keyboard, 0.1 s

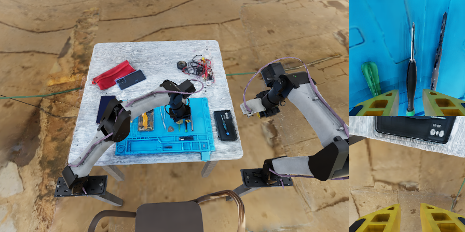R 355 701 422, -3 99 16, -28 -16 95, 19. L 54 849 456, 32 94 -9, 95 -31 4, 23. Camera 876, 0 87 49, 100 0 0

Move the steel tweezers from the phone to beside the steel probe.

L> a13 r4 w2 i3 q2 j1 z3
